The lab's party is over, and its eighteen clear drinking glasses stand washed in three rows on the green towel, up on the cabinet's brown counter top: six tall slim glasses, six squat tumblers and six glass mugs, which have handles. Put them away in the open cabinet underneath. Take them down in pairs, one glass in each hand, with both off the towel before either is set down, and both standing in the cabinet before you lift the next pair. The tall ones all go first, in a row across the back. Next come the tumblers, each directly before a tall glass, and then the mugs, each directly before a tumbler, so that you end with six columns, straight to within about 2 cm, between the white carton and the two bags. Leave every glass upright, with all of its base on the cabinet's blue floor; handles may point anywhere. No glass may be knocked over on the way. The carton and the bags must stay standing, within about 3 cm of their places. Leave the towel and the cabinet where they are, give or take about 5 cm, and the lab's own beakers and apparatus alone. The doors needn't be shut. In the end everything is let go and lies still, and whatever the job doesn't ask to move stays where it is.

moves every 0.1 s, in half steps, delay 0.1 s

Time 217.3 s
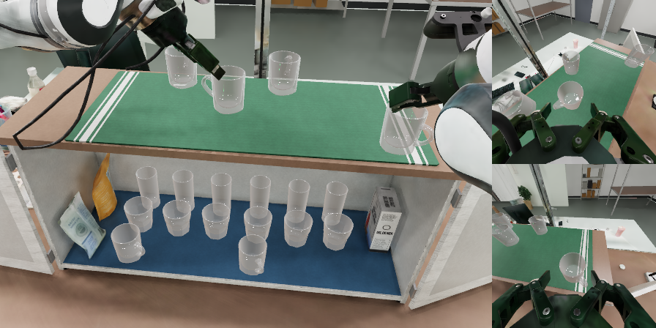C538 R574584401495567574600500507088e603571241 L482586438555576536555499417087e379554315

R501532536 L548524535
R501524527 L543512531
R503520523 L541508530
R503518521 L540504529
R505518522 L540504529504500495500
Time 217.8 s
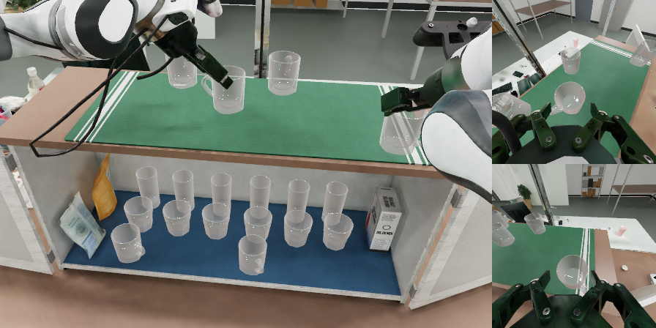C538 R574589407494568573600500508088e603568245 L486592441554576536555500417087e380555320

R505518522 L540506529504500495500
R504516520 L538504528
R504516520 L538504528
R504516520 L538504528
R505514518 L537502526
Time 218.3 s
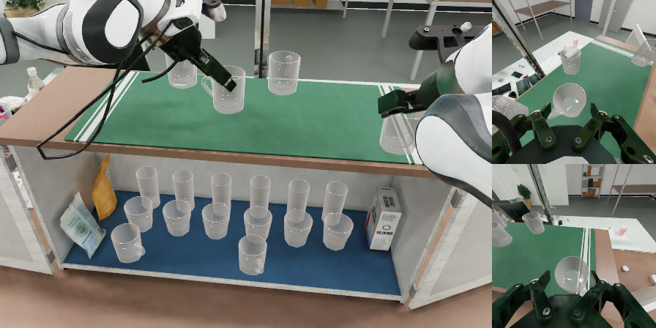C538 R574591409494568573600500508088e602567247 L488595442555576535555500416087e381556322

R504512515 L535498525
R506508511 L531496523
R505506509 L530494520
R505504509 L530494520
R505504509 L528494520
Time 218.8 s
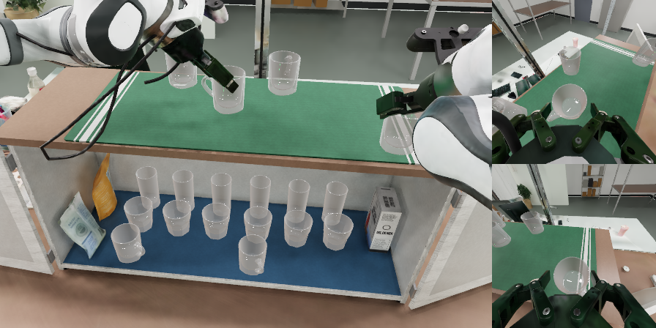C538 R574592410494567574600500508088e602567248 L489595443555576536555500416087e381556324

R504506506 L527496519
R503504503 L518498515
L509498509
L501498503
R499498497 L498496499
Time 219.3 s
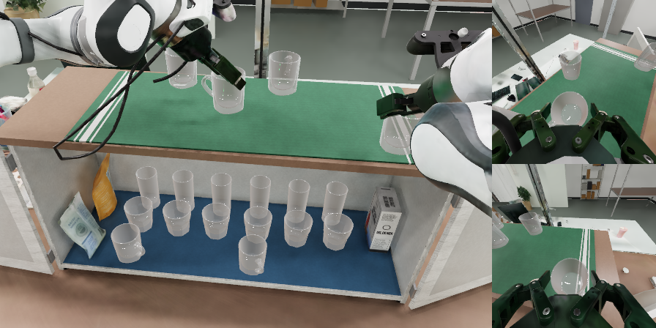C538 R574593412495566575600499507088e602567248 L493595446556574537555500417087e382558327

R499498497 L495498496
L496498494
L495500496
L495500496
L494500495
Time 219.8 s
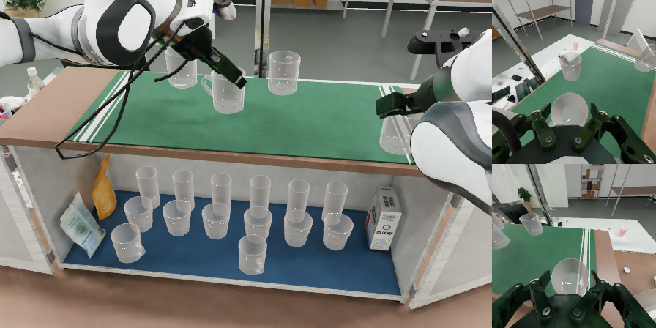C538 R574593412494566575600501507088e602567248 L493594446556574537555500417087e382558328

L494500495
L494502495
L495502496
L495502496
L495504496
L495504496
L495504498
L495504498
L496502500
L496502500
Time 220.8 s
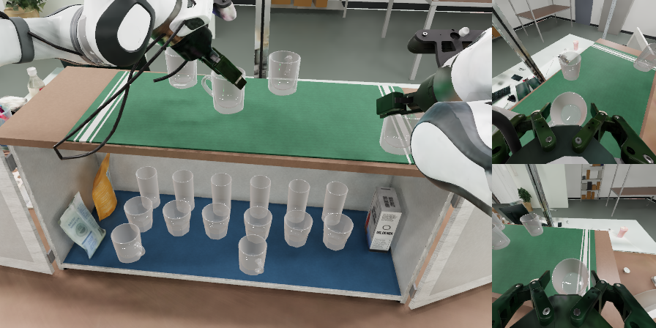C538 R574593411494566575600501507088e602567248 L493594446556574537555500417087e382558327

L497500503
hold
hold
hold
hold
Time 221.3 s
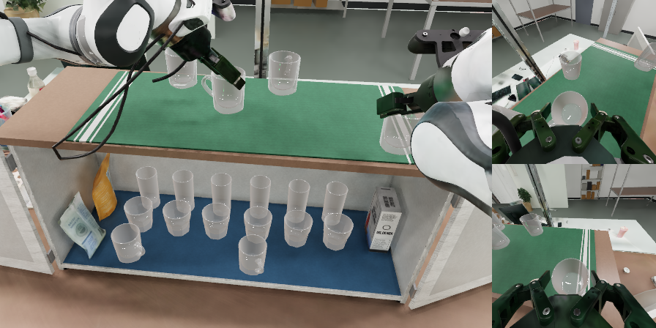C538 R574593411495566575600501507088e601567248 L493595446556574537555500417087e382558327

hold
R501500498498500499460 L500500500498500499460
R499500497498500499460 L501500498498500499460
R499500497498500499460 L501500498498500499460
R499500497498500499460 L501500498498500499460
R499500497498500499460 L503500499498500499460
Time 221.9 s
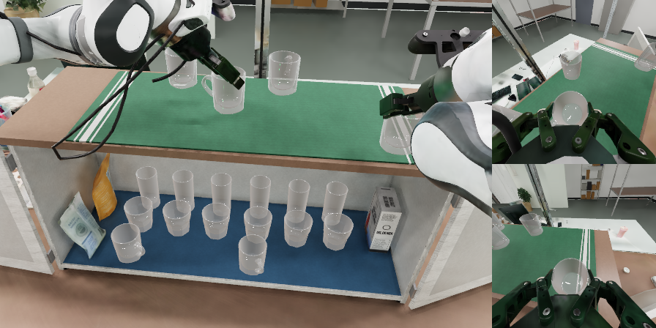C538 R574593411495566575600500507073e601567248 L492595446555574537556500417073e382558327

R498500499498500499460 L503500499498500499460
R500500500
hold
hold
hold
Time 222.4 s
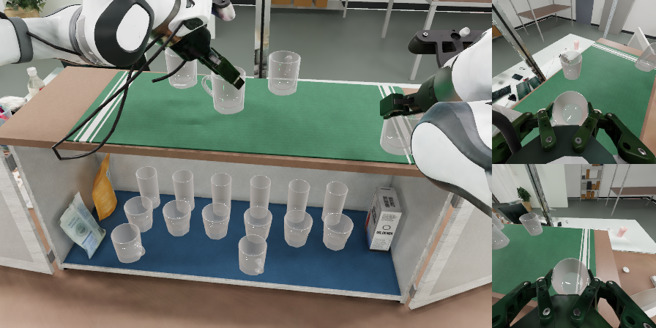C538 R574593411495566575600500507073e601567248 L492595446555574537556500417073e382558327

R497482497 L497476492
R495464491 L492454483500498500490
R486438472 L485428456500492500490
R480416458 L478404433503488499490
R474418442506500501490 L476414414503484497490
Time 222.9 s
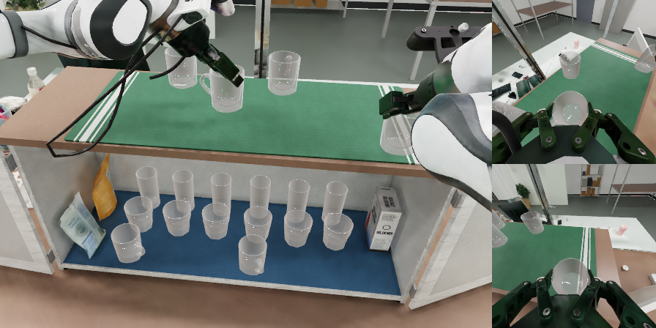C538 R573591409495568573600500507073e601568247 L491591443554576537557499418073e382557324

R469432433508502502490 L477434401505482498490
R465450427507502503490 L477460397505480498490
R472466441506502505490 L481482421503486499490
R472476441506502507490 L480492423503484499490
R470486440506502507490 L480494423503484497490
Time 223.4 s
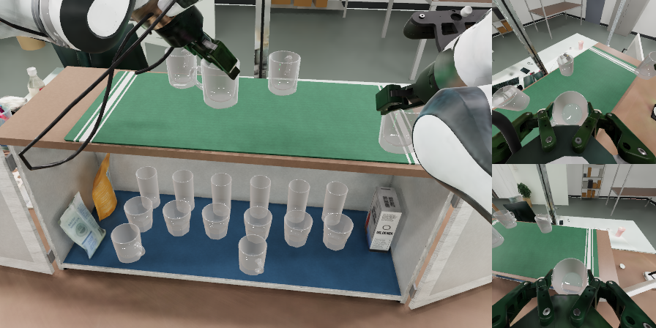C538 R567583397497568574600497508073e599574239 L489580426549576543566500425073e380553307

R466494434505504509490 L482494415503482497490
R474494446505504509490 L484492429504486495490
R473504444506504507490 L484490424504484495490
R473512444506504507490 L481492421506482496490
R468520439507506508490 L483492413506480496490
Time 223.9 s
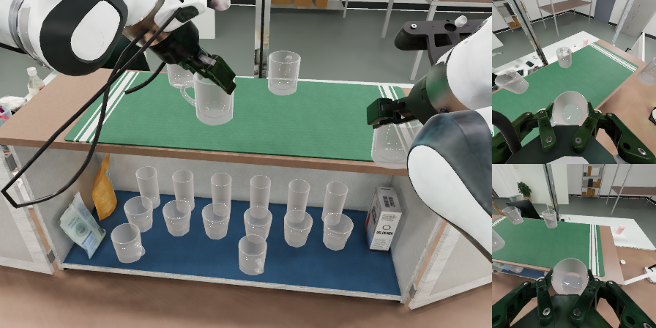C538 R561584386497568573600497507073e600579232 L486581412544576547573499432073e378552292

R474514451507504508490 L484492429506484496490
R477524454507506508490 L483500426506482496490
R479534460507506508490 L481510425506480496490
R478546461507508508490 L483518417504478495490
R483534470507506508490 L483512435505482498490
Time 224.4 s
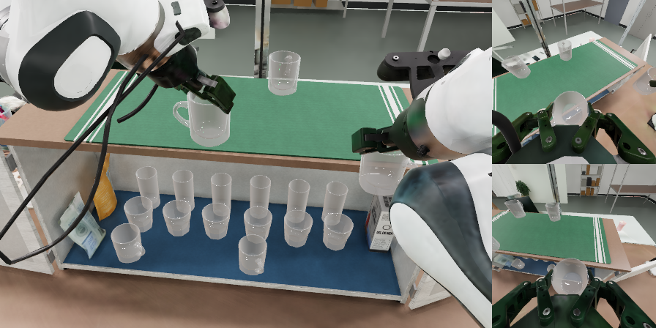C538 R554591378499569573600497505073e600585226 L485583397539576552581499441073e377555278

R488538479507506508490 L485524442505482498490
R490544489509506509490 L488538450506480496490
R490556493509508509490 L489554451506476496490
R492538498511506509490 L492540465506482496490
R493538506512506508490 L494544480509482495490
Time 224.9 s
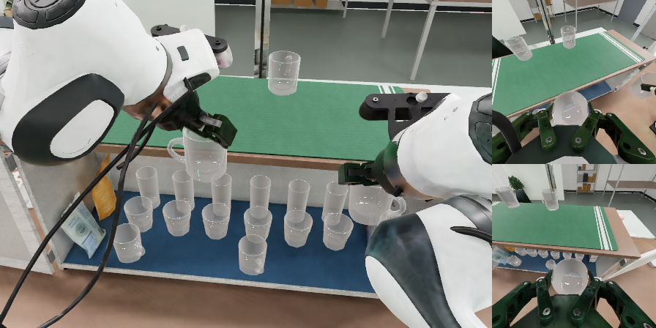C538 R552604374502570571600496500073e598590223 L484593384531577555588500452073e378559266

R493538510514504508490 L496550494511484496490
R493548515514506508490 L503562499510482493490
R496534514514504508490 L505546504510488493490
R497534516512504508490 L507548510511490494490
R497534521514506508490 L509550515511490494490
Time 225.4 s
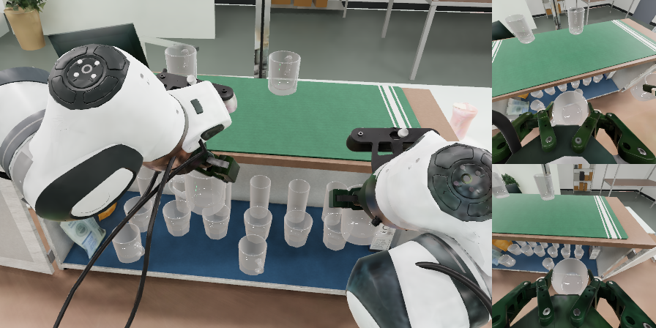C538 R551617375505570571600496497073e597592222 L483608381523578558593501462073e381562260

R496542527514506508490 L511560518511488494490
R495530524512504508490 L510542518511490494490
R496534527512504508490 L509544519511492494490
R494536528512504508490 L511546520511490494490
R490546531511504509490 L512558521511490494490
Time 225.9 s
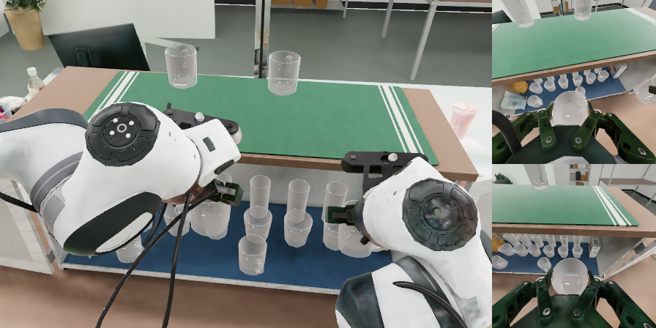C538 R552629378508569572600496493073e593594223 L484622382518578560595501470073e387564260

R488532525511502509490 L513542519511492496490
R488536527509502509490 L514544522511492496490
R487540529508502510490 L515546525511492496490
R486550531507502510490 L517556525511492494490
R483538527506500511490 L516542523511494494490
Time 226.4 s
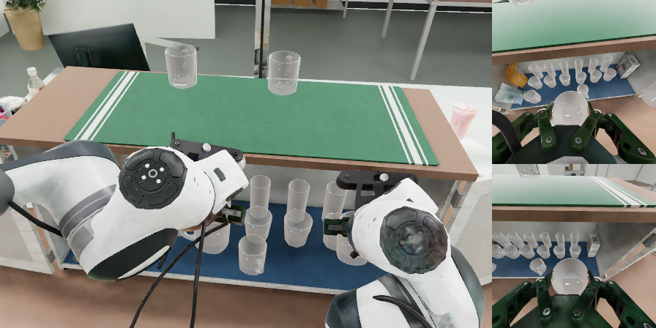C538 R554641383512567573599495488073e588596225 L485637384513578562598501478073e394566260

R483540527506500511490 L514546528511496494490
R480542528506498511490 L512548532511496494490
R481552531506500511490 L512556536511494496490
R480538524506498511490 L512540532511496496490
R481540527506498511490 L512540536511496496490
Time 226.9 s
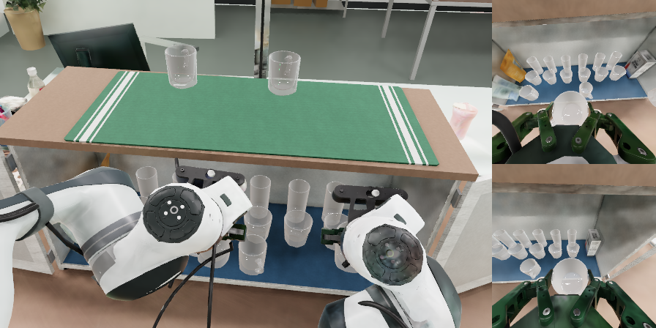C538 R556652387515567572599494485073e583596229 L484651387510577563599501484073e402568263

R480540528507498514490 L511542543511498494490
R481548531507498514490 L511552547511496494490
R480536524507498514490 L511538543511498494490
R481536527506498511490 L507538547511498494490
R479538528505498513490 L507538552511500494490
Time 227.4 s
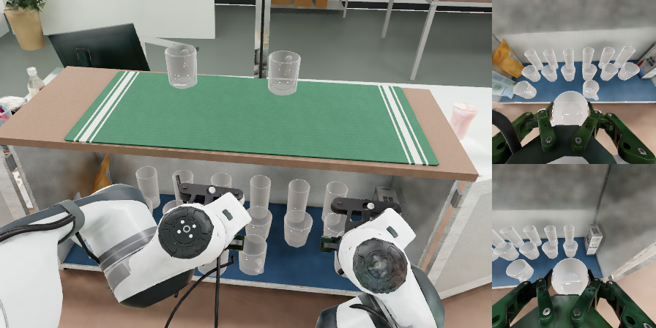C538 R559664393518567572598494482073e577595237 L483665392506578562599502489073e411571268

R477544531507498514490 L507546558511500494490
R470530526507496514490 L508534550511500494490
R469530530507496514490 L507532558511502494490
R464530532506496516490 L507532561511502494490
R464532532506496516490 L508532563511504494490
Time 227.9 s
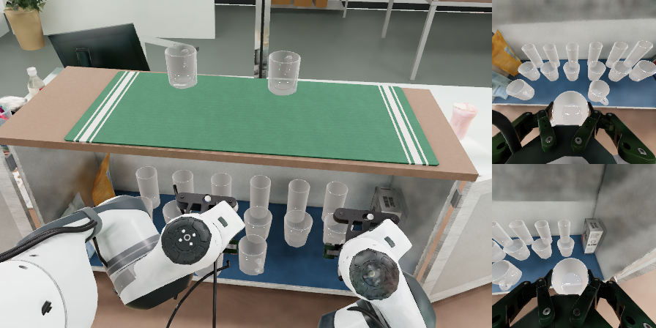C538 R564677398521567572597493479073e570595247 L479678400504578563600502492073e419574275

R461526528506496516490 L513526559511504494490
R460516526506496516490 L516516556511504494490
R455504521508494517490 L521506549511506494490
R450496517508494517490 L526500545511506494490
R448492512509494515490 L528496539511508494490
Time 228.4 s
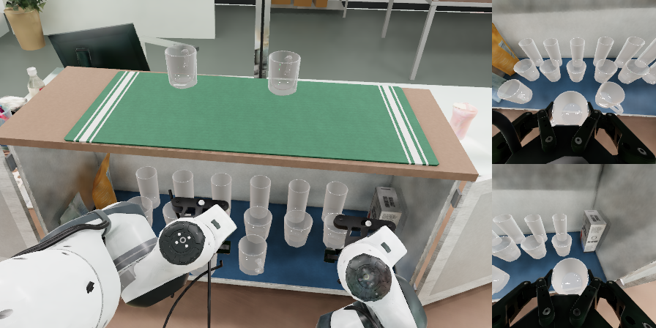C538 R567686403522567571597492477073e565595256 L475687407502578563600502494073e425577282

R448486509509494515490 L530492536511508494490
R448482509509494515490 L529488533511508494490
R449480510509492515490 L530486531511508494490
R448480512510492516490 L530486531510508493490
R450480512510494516490 L530486531509508495490
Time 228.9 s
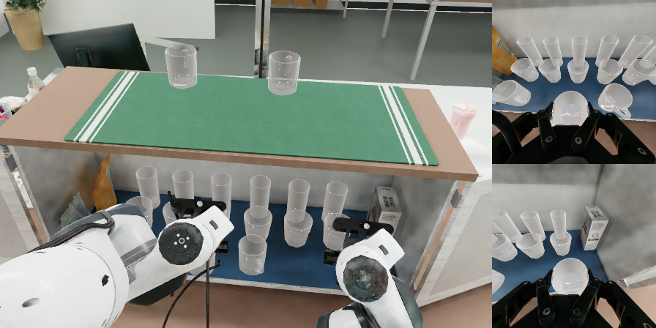C538 R568690405523568570597492476073e563596260 L474691411502577563600502494073e428579286

R448478509509494515490 L531482529509508495490
R447472506509492515490 L532478526511510496490
R446466504509492515490 L534474522511510494490
R444466503509492515490 L536474518511510496490
R445466501509492515490 L536474518511510496490
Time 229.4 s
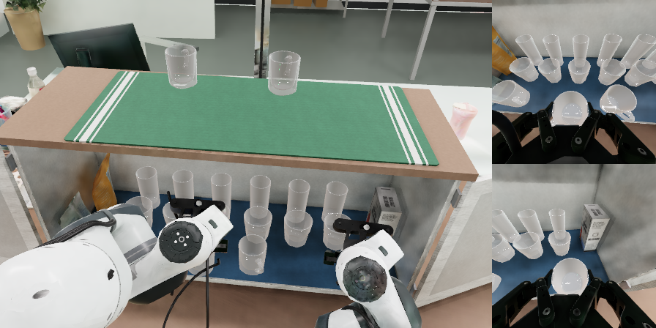C538 R568692406523568570597493475073e562596263 L473692413502578563600501495073e429580288

R445466501509492515490 L534472518511510496490
R452470498507494514490 L528476515510508498490
R468480494504496511490 L517484512507506499490
R484486493502498505490 L507492508
R495492496 L501496503
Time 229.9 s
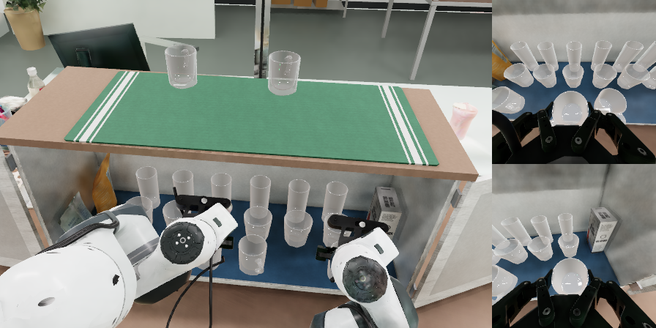C538 R561689407516567573598500478073e564593263 L478689415506575566600500491073e430581287

R505494498
R511496501
R511498501 L498498499
R511498501 L498498499
R508498502 L498498499
